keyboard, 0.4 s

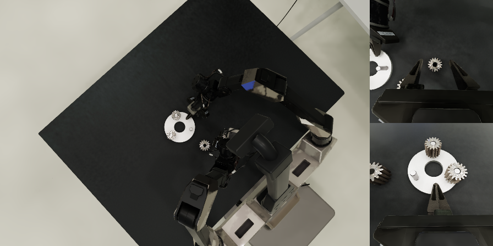R -5 1128 176, -59 56 -57, -70 0 72, 0. L 169 1075 94, 19 70 69, 96 0 -27, 68. Camera 1145, -2 99 13, 100 2 0

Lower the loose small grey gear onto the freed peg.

L> f37 s1
